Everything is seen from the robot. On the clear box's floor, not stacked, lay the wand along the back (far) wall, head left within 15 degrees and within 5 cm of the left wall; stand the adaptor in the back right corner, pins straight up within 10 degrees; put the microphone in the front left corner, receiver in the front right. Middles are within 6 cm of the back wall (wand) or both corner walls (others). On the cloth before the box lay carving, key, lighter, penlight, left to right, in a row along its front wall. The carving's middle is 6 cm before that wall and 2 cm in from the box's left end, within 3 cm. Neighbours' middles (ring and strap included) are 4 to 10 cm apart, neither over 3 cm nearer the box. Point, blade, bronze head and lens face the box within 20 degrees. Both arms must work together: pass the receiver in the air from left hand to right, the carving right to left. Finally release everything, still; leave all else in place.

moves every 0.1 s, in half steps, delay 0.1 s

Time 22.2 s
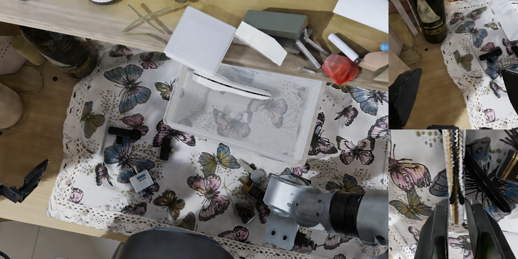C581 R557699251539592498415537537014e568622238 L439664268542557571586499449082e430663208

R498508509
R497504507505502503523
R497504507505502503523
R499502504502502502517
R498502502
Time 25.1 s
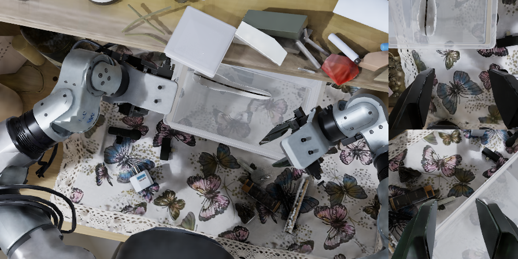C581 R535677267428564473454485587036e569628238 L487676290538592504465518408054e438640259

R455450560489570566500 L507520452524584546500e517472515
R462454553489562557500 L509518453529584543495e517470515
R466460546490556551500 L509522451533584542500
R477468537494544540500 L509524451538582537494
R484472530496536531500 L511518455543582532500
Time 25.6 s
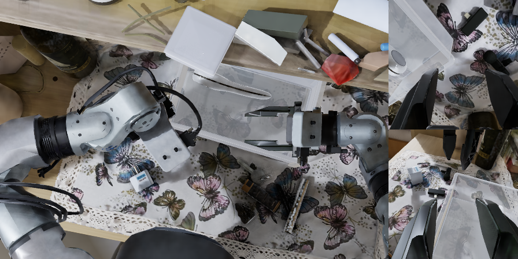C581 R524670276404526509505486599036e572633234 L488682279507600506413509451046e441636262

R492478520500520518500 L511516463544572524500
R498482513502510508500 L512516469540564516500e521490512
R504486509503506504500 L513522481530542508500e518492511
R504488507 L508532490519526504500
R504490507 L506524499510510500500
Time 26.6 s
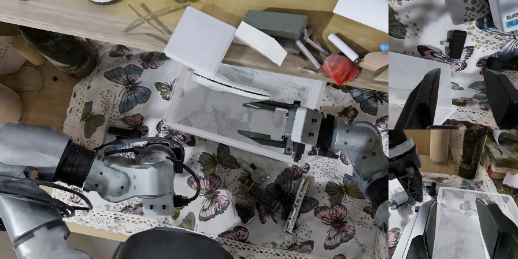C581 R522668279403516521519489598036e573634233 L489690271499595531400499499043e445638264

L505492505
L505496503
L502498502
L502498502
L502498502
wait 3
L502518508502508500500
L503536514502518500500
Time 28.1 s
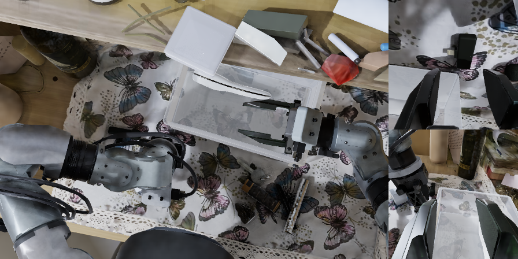C581 R522667279404516521519488597036e573634233 L491699275505594533401501511043e445640264

L497526507
L496516503
L494510501
L496506499498500502460
L496506499498500502460
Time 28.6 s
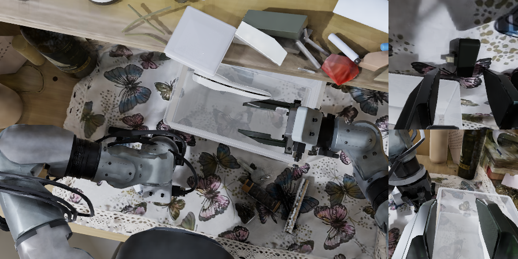C581 R522667279404516521519488597036e573634233 L491702276505594533401501511028e446642264

L497504496498500500473
L495504497498500500486
L495504497498500500486
L495504497498498500486
L495504497
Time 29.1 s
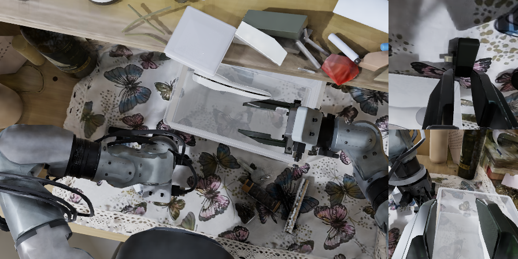C581 R522667279404516521519488597036e573634233 L491702277505594533401501512016e446641264

L497504496
L497504496
L495504497
L497504496
L497504496
L495504497
L497504496
L497504496
L495504497
L497504496
L497504496
L497504496
L494488493
L493472487
L494442481
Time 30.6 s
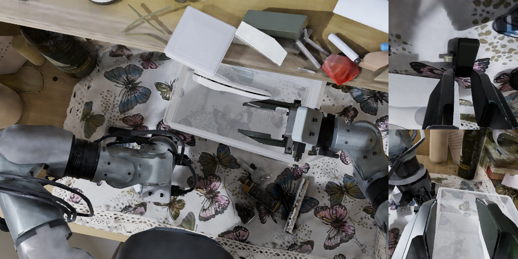C581 R522667279404516521519488597036e573634233 L490702276504594533401501511016e446641264

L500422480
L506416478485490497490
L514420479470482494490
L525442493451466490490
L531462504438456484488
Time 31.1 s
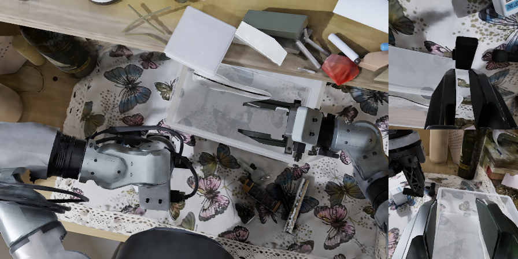C581 R522667279404516521519488597036e573634233 L491685272504598519400504501000e444633264

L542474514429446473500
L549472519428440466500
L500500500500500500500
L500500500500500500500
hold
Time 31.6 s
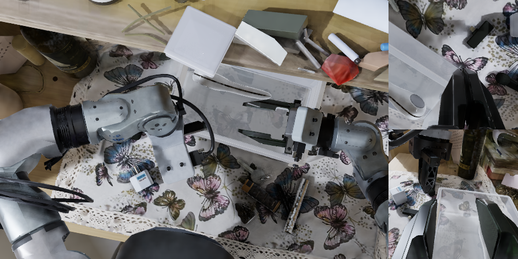C581 R522667279404516521519488597036e573634233 L494684272509599493403507478000e446633265

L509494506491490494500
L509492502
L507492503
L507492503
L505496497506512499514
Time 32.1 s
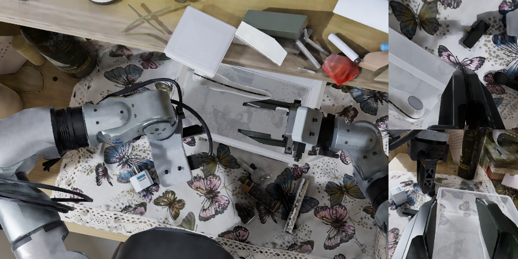C581 R522667279404516521519488597036e573634233 L494685273511599489404508473000e445633265

L501500494513524504509
L495506487522544506515
L492512481528556509510
L492516479532564508519
L492518479536564505514
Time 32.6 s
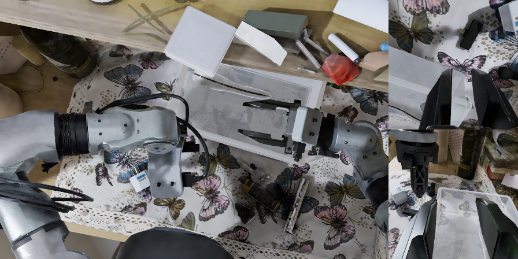C581 R522667279404516521519488597036e573634233 L494686270506600500400506504026e446633265

L495530485531556502514
L496542489525544501508e500510500
L500552498515526501505e507518503
L503556504508516500500
L502550508504506499500
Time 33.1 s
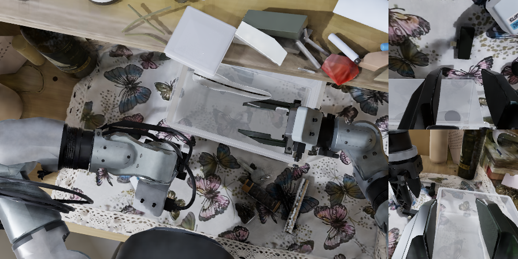C581 R522667279404516521519488597036e573634233 L494694267508599513406503533040e446635265

L500542512
L500530508
L499526506
L499514504
L500508502
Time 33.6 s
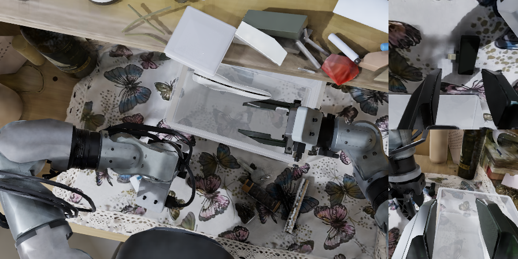C581 R522667279404516521519488597036e573634233 L494702269508599514406503534040e447639265

L500502500500502502460
L500502500500502502460
L498502500500502502476
L498500500502500502485
L498500500500500502485
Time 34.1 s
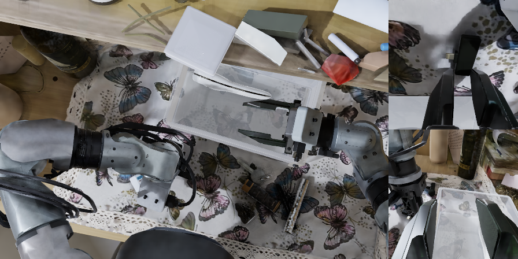C581 R522667279404516521519488597036e573634233 L494702269508599514406503535016e447640265

L498500500500500500485
L500500498
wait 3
L500484500
L498470500
L502454500490488502490
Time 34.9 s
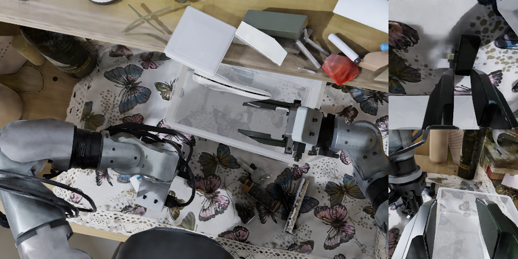C581 R522667279404516521519488597036e573634233 L494701269508599515406502535016e447639265

L504448497478476502490
L505456497461458500490
L504464501451444498490
L507466503444432493490
L509462504440426488490
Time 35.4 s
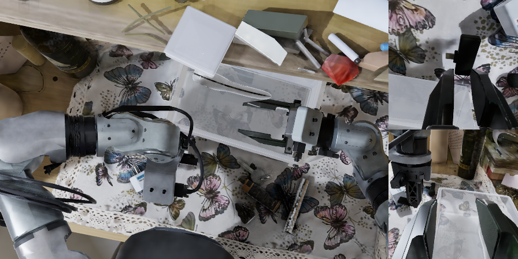C581 R522667279404516521519488597036e573634233 L493692269506599490400506503016e446635265

L511462504439422480490
L513462505440422473490
L516460507444422466490
L518458509450422463490
L518458511455420458490
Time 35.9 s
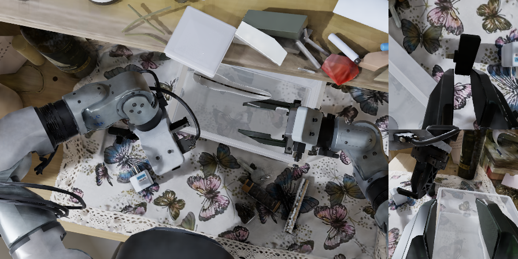C581 R522667279404516521519488597036e573634233 L494687268533586461414510449016e441636262

L521456512458420453490
L521454512465422448490
L521452514470422445490
R480500492498486500500 L519452514476424442490e454506442
R460498484496472501500 L520450516480424441490e462506444
